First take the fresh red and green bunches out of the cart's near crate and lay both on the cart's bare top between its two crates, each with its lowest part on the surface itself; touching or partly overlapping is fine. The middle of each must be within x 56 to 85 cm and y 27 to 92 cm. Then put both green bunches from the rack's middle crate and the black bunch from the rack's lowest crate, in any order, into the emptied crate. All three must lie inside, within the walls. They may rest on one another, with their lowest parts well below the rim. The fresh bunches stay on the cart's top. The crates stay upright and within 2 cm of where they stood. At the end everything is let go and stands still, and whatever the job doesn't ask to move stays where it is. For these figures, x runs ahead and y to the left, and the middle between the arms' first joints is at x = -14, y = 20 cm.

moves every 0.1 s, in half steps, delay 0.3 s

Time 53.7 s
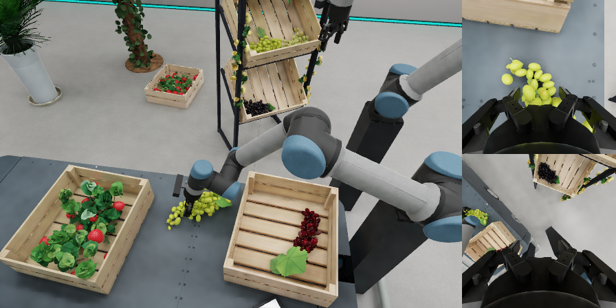C548 R595640512500600499575500566085 L450773413469595505505497600085

L504466501
L500478500
L498488502
L496490501
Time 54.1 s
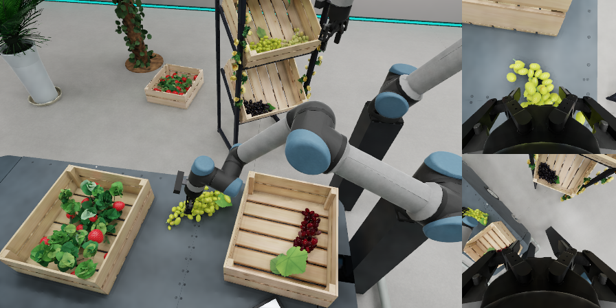C548 R595640512500600499575500566085 L451767413469595505506497600085

L496490501
L496490501
L498492500
L498494500
hold
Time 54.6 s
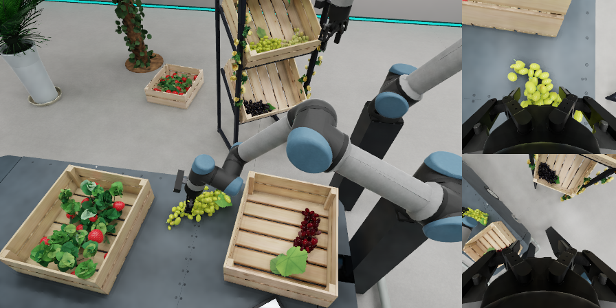C548 R595640512500600499575500566085 L451766413469595505506497600085

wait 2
L507494497500496498500
L526480493503488496500
L556460487506474493500
L588440479510462492500
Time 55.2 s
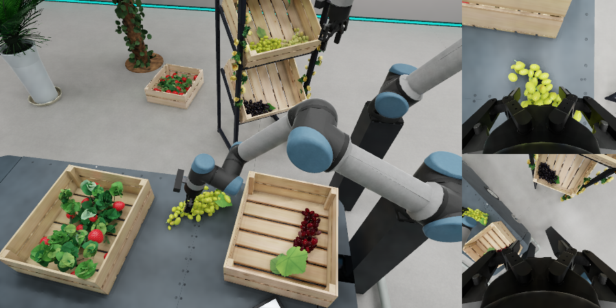C548 R595640512500600499575500566085 L451765413469595505505497600085

L616426471511452488500
L640420464511446488500
L656418459511442486500
L662424456511442488500
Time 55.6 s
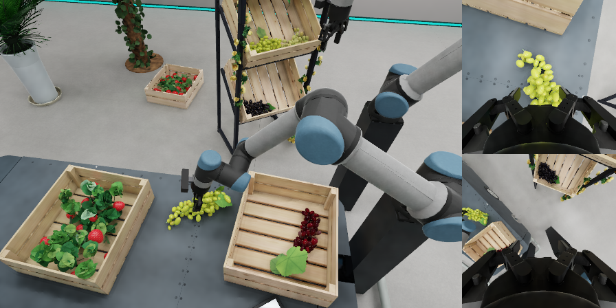C548 R595640512500600499575500566085 L462757410473596503488493599085

L658432455509446488500
L645446459506454491500
L617460467504464493500
L576476479503476495500
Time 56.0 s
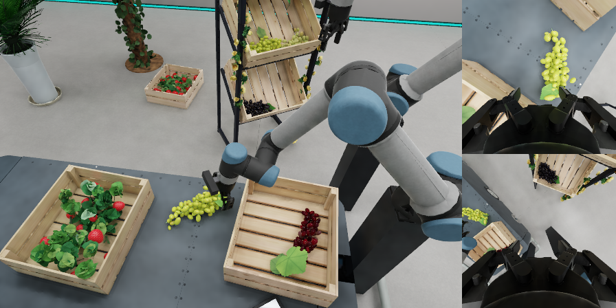C548 R595640512500600499575500566085 L490743402480598501453489588085

L535490491501490496500
L511500498
L502504500
L502504500
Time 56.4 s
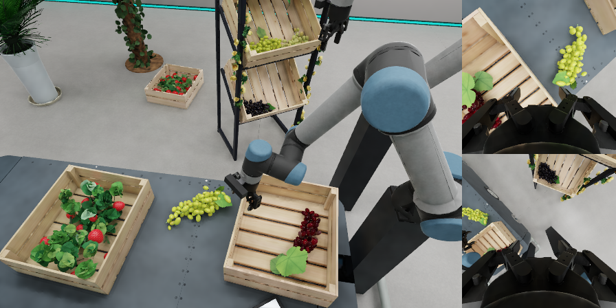C548 R595640512500600499575500566085 L509736396484599500436490576085

L502504500
L504504501
L502502500
hold
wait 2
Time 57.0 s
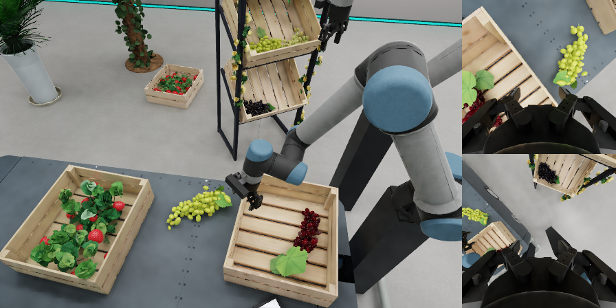C548 R595640512500600499575500566085 L509736396485599500435490576085

L517512495502494498500
L561540484503484495500
L621574466505468487500
L678594449504454480500
L717592439505444476500
L730574435503442476500
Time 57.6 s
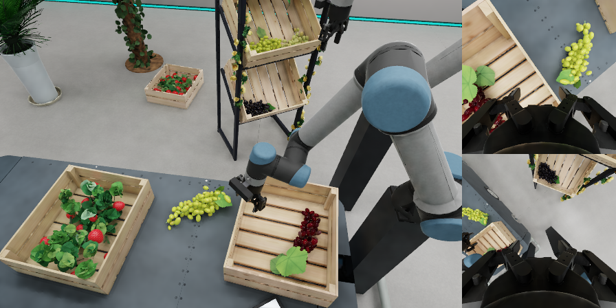C548 R595640512500600499575500566085 L516740394487599500431491572085

L719550437501446476500
L680528447500454480500
L619512465499470487500
L556504485499486496500
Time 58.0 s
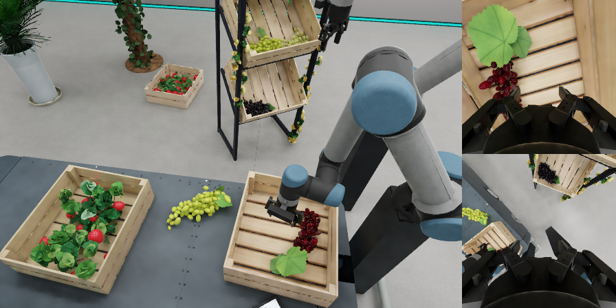C548 R595640512500600499575500566085 L553755384501600500411501545085

L515500495
hold
hold
hold
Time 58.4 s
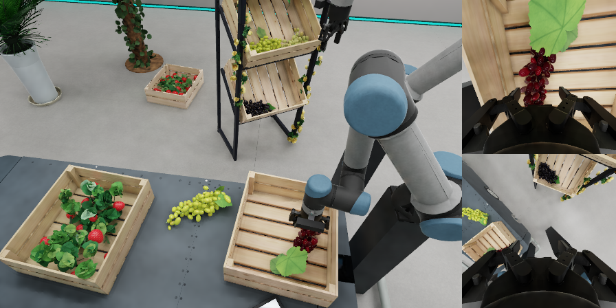C548 R595640512500600499575500566085 L573758378508600500405507529085

hold
L504512499498502498500
L508522500498504498500
L510532500498506498500
L508530502498508498500
L508530502498508498500
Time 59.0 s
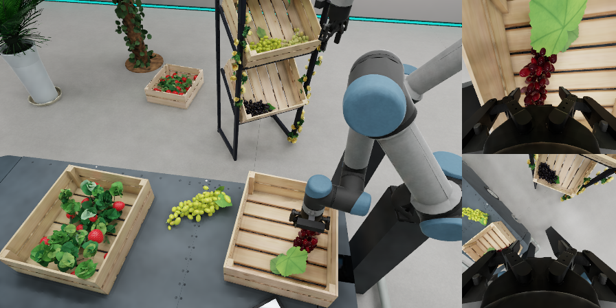C548 R595640512500600499575500566085 L573758378508600500405508529085

L506526501498506498500
L504522501498504498500
L500520500
L500520502
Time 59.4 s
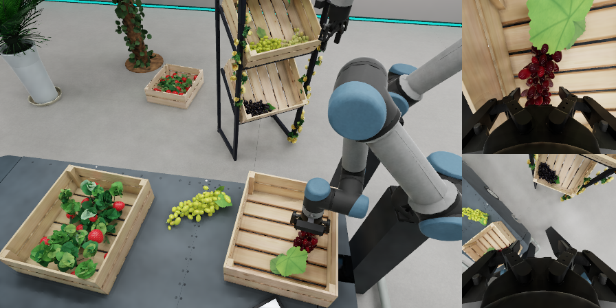C548 R595640512500600499575500566085 L576764378510599499406510534085

L500520500
L498516502
L498514502
L498514502
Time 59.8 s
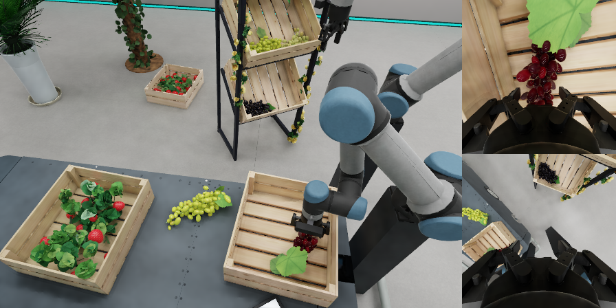C548 R595640512500600499575500566085 L576768378511599498407511535085

L498514502
L498512502
L498510502
L498508502
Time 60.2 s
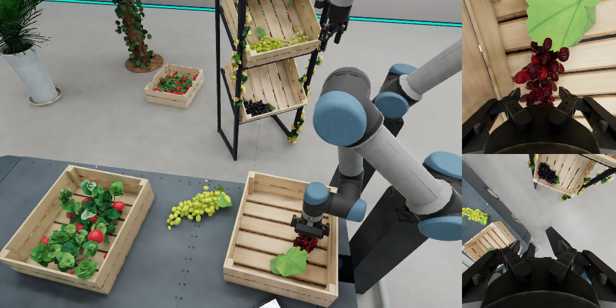C548 R595640512500600499575500566085 L577770378511599498407512535085

L496508501
L496508501
L498508502
L498506502
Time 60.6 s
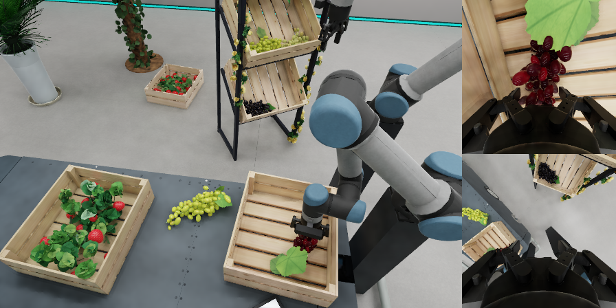C548 R595640512500600499575500566085 L577772378511599498407511535085

L498506502
L496506501
L498506502
L498506502
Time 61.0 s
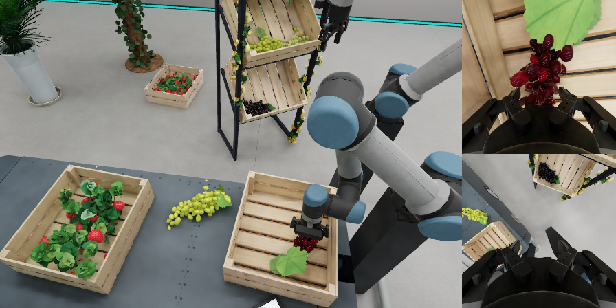C548 R595640512500600499575500566085 L577773378511599498407511535085

L498506500
L498508500
L498506502
L498506502
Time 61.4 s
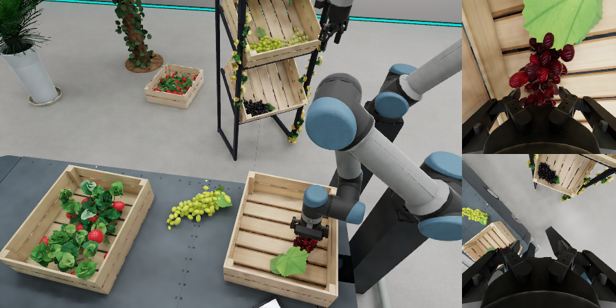C548 R595640512500600499575500566085 L577774378511599498407511535085

L496504501
L496504501
L496502501
hold
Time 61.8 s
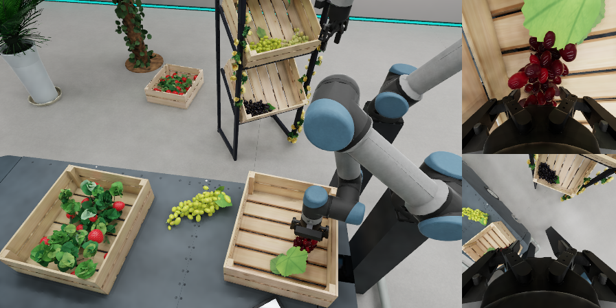C548 R595640512500600499575500566085 L577775378511599498407511535085

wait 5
L500500500500500500460
L500500500500500500460
L500500500500500500460
L500500500500500500460
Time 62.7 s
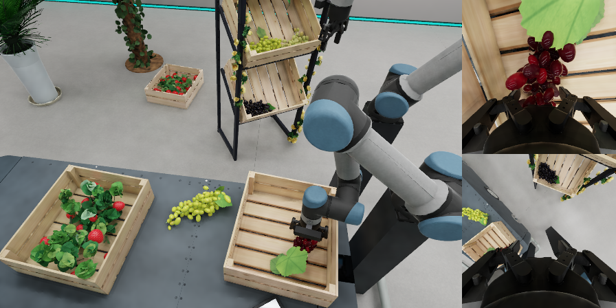C548 R595640512500600499575500566085 L577775378511599498407511535083

L500500500500500500460
L500500500500500500460
L500500500500500500460
hold
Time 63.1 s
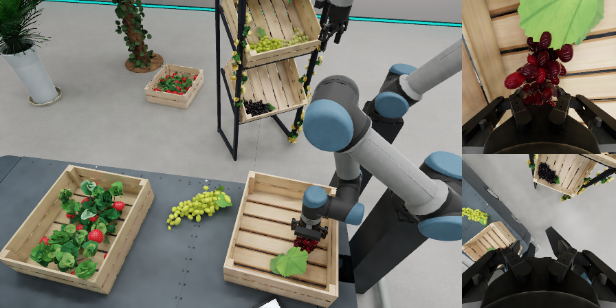C548 R595640512500600499575500566085 L577775378511599498407511535067

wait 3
L500488500
L500476500
L500466500
L500464500
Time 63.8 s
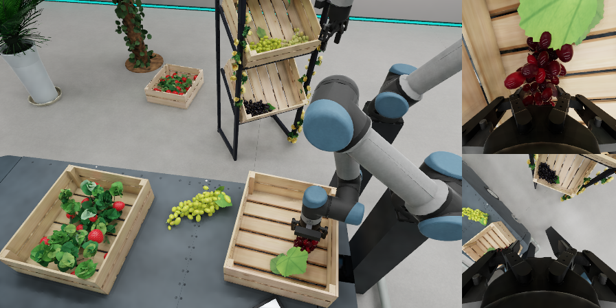C548 R595640512500600499575500566085 L577775378511599498407511535067

L500464500
L502464500
L502464500
L502464498
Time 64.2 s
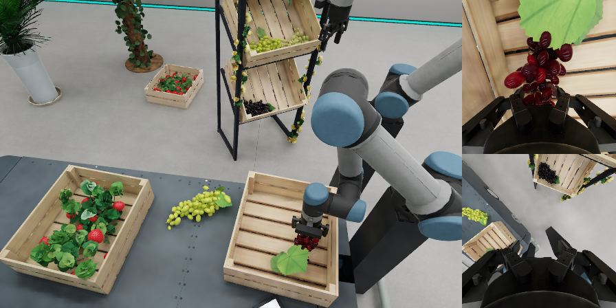C548 R595640512500600499575500566085 L577770378511599498407511535066

L500476500
L500488500
hold
hold
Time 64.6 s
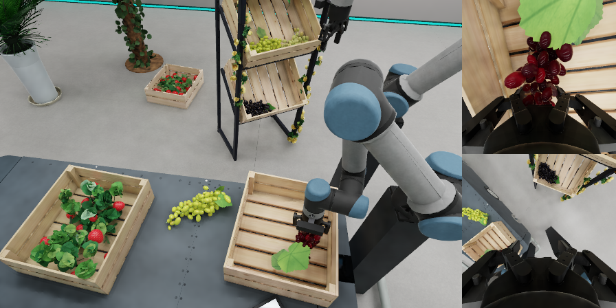C548 R595640512500600499575500566085 L577764378511599498407511535066

L474488507501498504490
L404460521503494515490
L313410533507486526490
L248346534509482537490
L323378518507486526490
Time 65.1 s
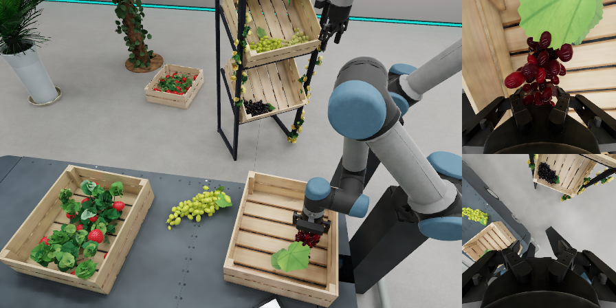C548 R595640512500600499575500566085 L574763378510600498407510534066

L337352507507486526490
L360342496506486522490
L354328494505486524490
L434412493501494513490
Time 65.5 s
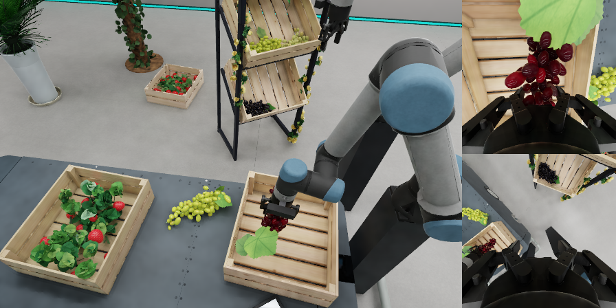C548 R595640512500600499575500566085 L539742383492600503404492526066

L482476498
hold
hold
hold
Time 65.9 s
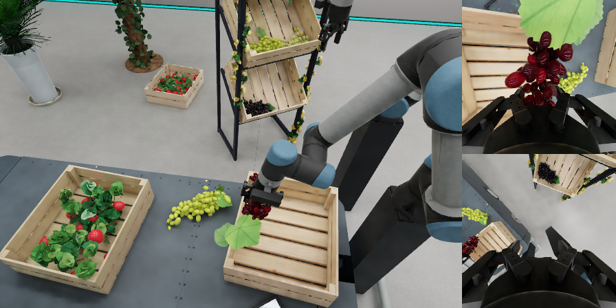C548 R595640512500600499575500566085 L520720382481598504404481520066

L494500499
L476508495500500498490
L451518490499502496490
L426532483497504493490
L405542474495504493490
L391556463494504491490
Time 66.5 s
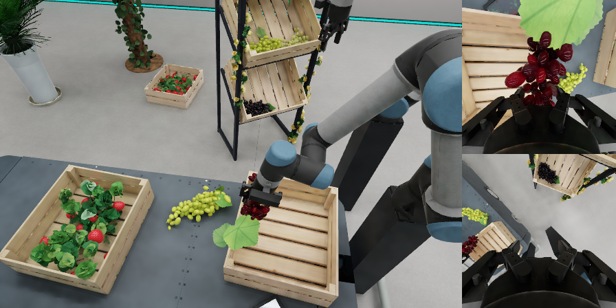C548 R595640512500600499575500566085 L518720382482598504404481520066

L381568453494506489490
L377580442495506487490
L379590432495506487490
L385598423495506485490
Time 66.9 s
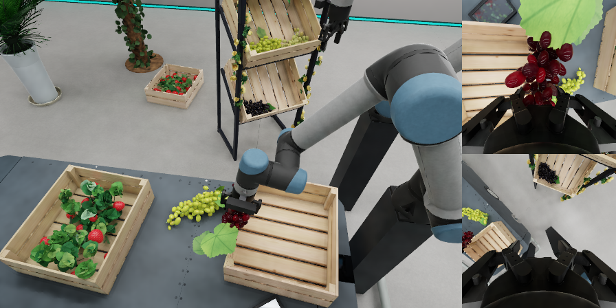C548 R595640512500600499575500566085 L501728377486599502404486523066

L395606415495508485490
L406610409497508485490
L423610407499506487490
L439606408499506487490
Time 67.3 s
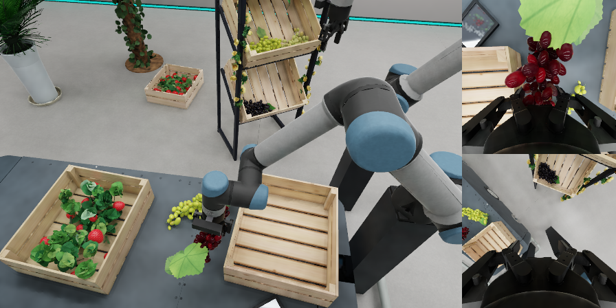C548 R595640512500600499575500566085 L481741367493600499404494526066

L455600413499506487490
L467588424500506488490
L481576435500504490490
L490560451502502492490
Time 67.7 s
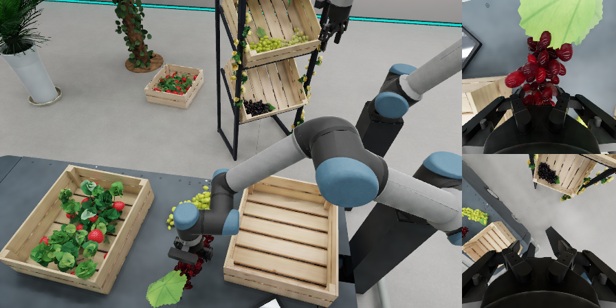C548 R595640512500600499575500566085 L465761349502600497405503531066

L496540469
L499520485
L503510496
L502506500
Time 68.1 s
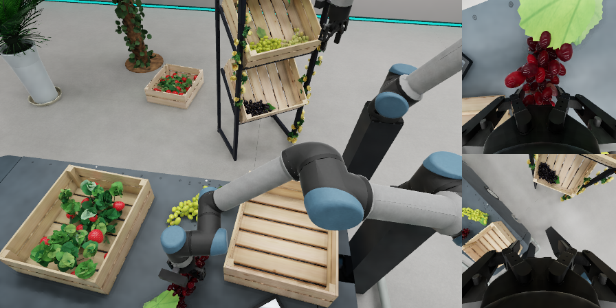C548 R595640512500600499575500566085 L461773338508600497406508533066

L504508501
L504508501
L504508501
L502506500
hold
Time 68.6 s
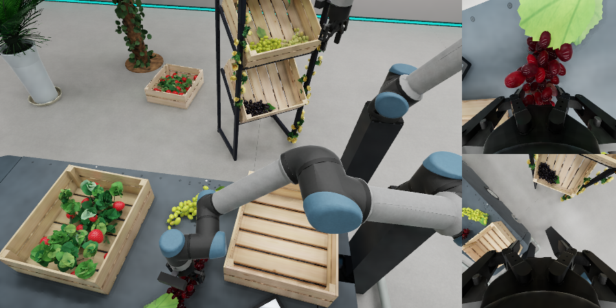C548 R595640512500600499575500566085 L460774337508600498406508533066

hold
hold
hold
L500498500500500500519
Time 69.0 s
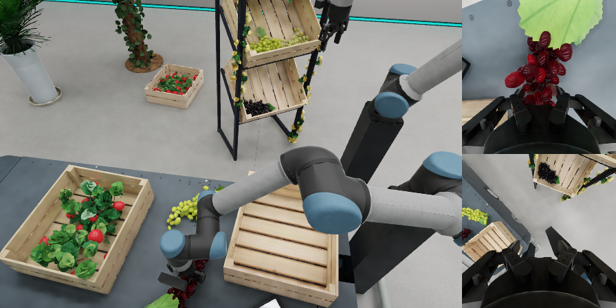C548 R595640512500600499575500566085 L461775337508600498406509533066

L500496500500500500519
L500496500500500500519
L500494500500500500512
L498482500
L498470500
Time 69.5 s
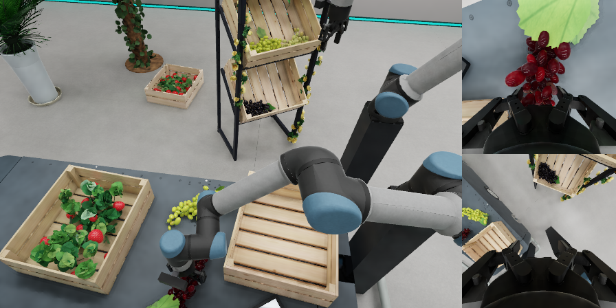C548 R595640512500600499575500566085 L461775337508600498406509533079

L496460499
L496458499
L496458501
L496458501
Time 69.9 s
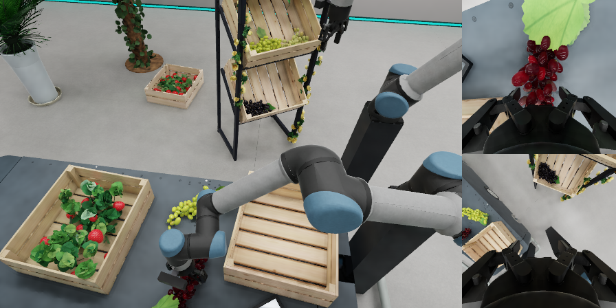C548 R595640512500600499575500566085 L461773337509600498406509533085

L498468502
L498478500
L498488500
L498490502
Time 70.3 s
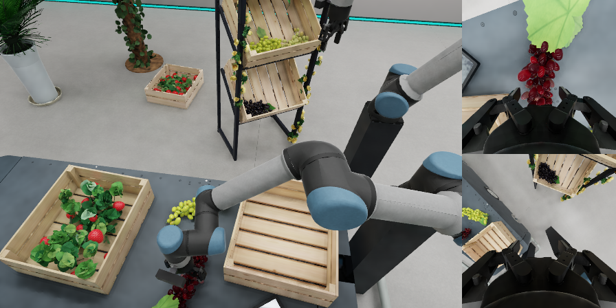C548 R595640512500600499575500566085 L460767337509600498406509533085

L498490502
L498492502
L496490501
L498494502
L498496500
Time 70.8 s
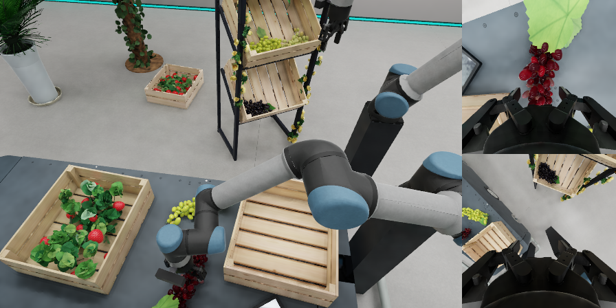C548 R595640512500600499575500566085 L460766337509600498406509533085

hold
hold
hold
hold
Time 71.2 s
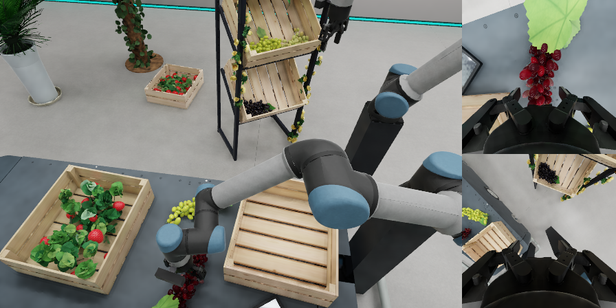C548 R595640512500600499575500566085 L460765337508600498406509533085

L504482491
L516438464500496502500
L537378428501490504500
L565324395501484506500
L595294377501482506500
L620288374501482506500
L636300383500482508500
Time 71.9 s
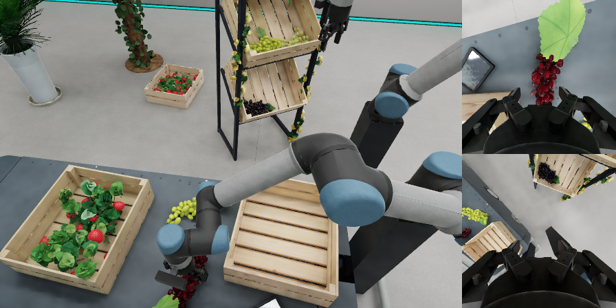C548 R595640512500600499575500566085 L464751329507600498405507530085

L641324402500482508500
L623366429501486506500
L585418456502490502500
L541466482
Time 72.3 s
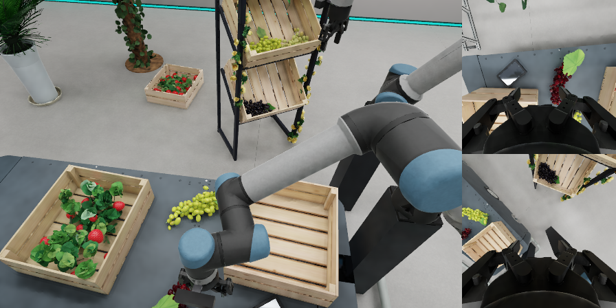C548 R595640512500600499575500566085 L485714308502600499402502519085

L513496495
L504504499
L502504498
L502504498
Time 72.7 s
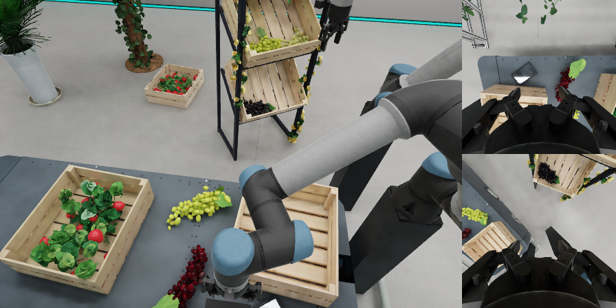C548 R595640512500600499575500566085 L498700301500600500401500513085

L502504498
L502504500
L502504500
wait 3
R497502504
R489504512502498502500
R479510524503496507500
R470516539506492509500
R460522553508490512500
R454524566512488513500
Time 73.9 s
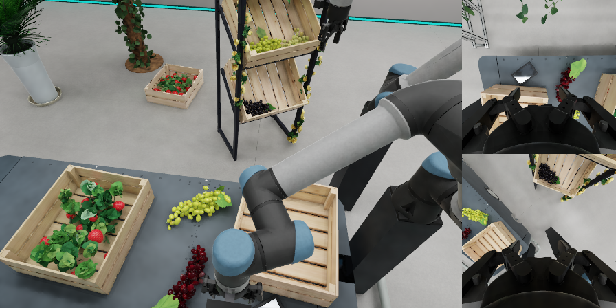C548 R594640514500600500575501566085 L499700300500600500401500513085

R449528579513486515500
R449532588517484516500
R449534598519484516500
R452532604521482517500
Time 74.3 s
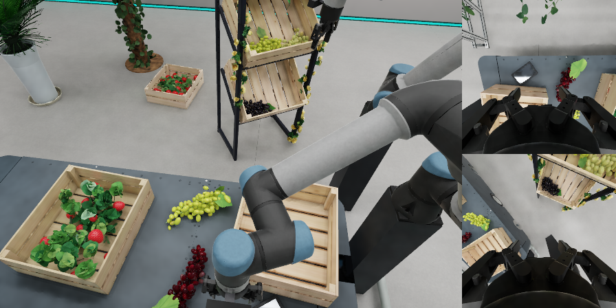C548 R587644523492600505570502571085 L499700300500600500401500513085

R457532612525482517500
R464532615527480516500
R472530615530482512500
R480528616532482511500
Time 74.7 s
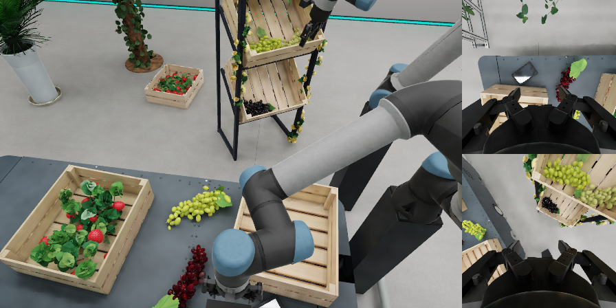C548 R578649541480597516562500578085 L499700300500600500401500513085

R489524614535482509500
R499522612537482508500
R507518606536484505500
R516516599536486503500
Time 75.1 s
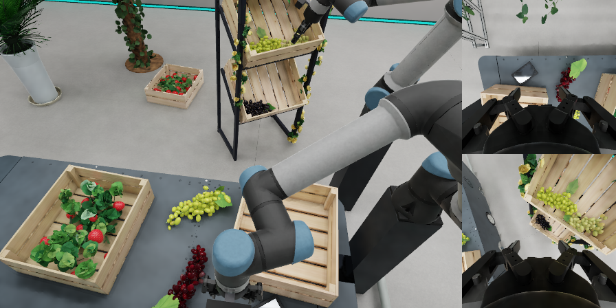C548 R572654561469590531553489584085 L499700300500600500401500513085

R522512590537486499500
R528510581537488497500
R530508574535490497500
R534504564531492496500
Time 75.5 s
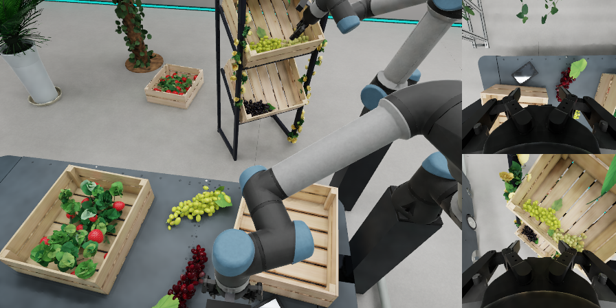C548 R573656578463581545546474585085 L499700300500600500401500513085

R533502556530492494500
R533502546526494493500
R529502537522496494500
R525500528517498495500
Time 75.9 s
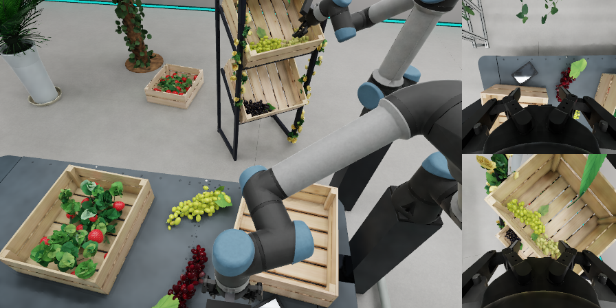C548 R579657593460568561539452579085 L499700300500600500401500513085

R518500520513498497500
R512502513509498498500
R507504506
R504504501
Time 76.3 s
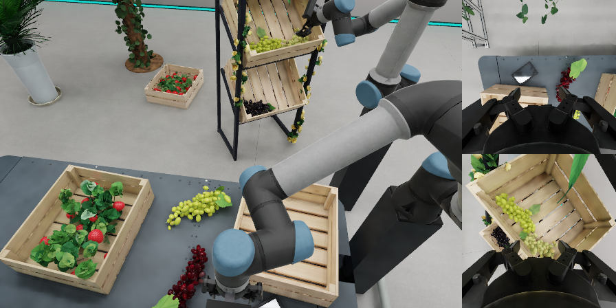C548 R583656599460561568535441573085 L499700300500600500401500513085

hold
hold
hold
hold
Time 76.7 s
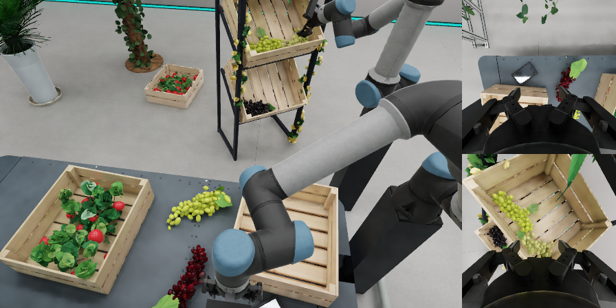C548 R584656600460559570534438571085 L499700300500600500401500513085

R490512510494496499500
R463540531481484494500
R433576558463468492500
R418598573450454494500
R421596574447452501500
R436576560453460509500
R461548541467476510500
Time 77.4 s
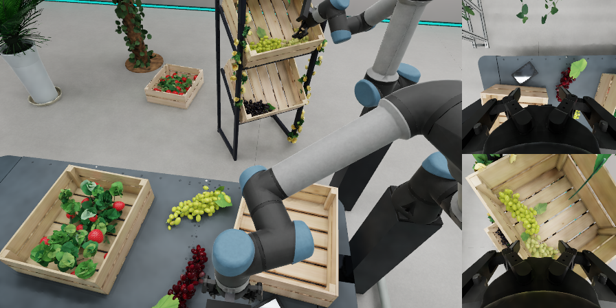C548 R577666607455570555522449583085 L499700300500600500401500513085

R481522521485490505500
R496504507
hold
hold
